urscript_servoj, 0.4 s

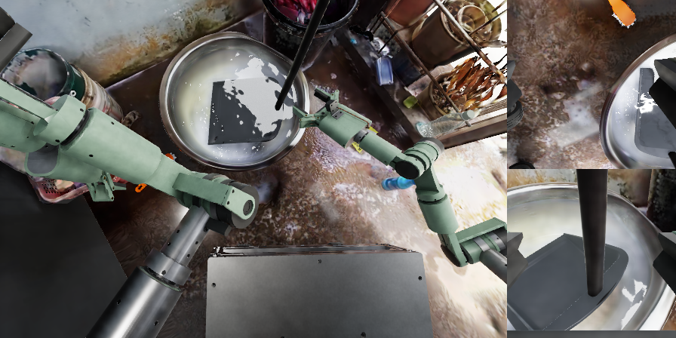R joints 128 -89 -105 -79 28 44 -7, 630 -2 299, 70 59 -40, 64 -77 -1, 75. L joints 10 108 -135 -102 81 143 -31, 397 452 401, -2 -3 -100, 100 3 -2, 75. Camera 312 200 896, 17 -8 -98, 0 -100 8
servoj([2.2364, -1.5587, -1.8327, -1.3771, 0.4918, 0.7646, -0.1172]) # right
rq_move(0) # right
servoj([0.1732, 1.8889, -2.3644, -1.7872, 1.4215, 2.5040, -0.5414]) # left
rq_move(0) # left

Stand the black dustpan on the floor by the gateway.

servoj([2.2497, -1.5637, -1.8381, -1.3509, 0.4879, 0.7563, -0.1222]) # right
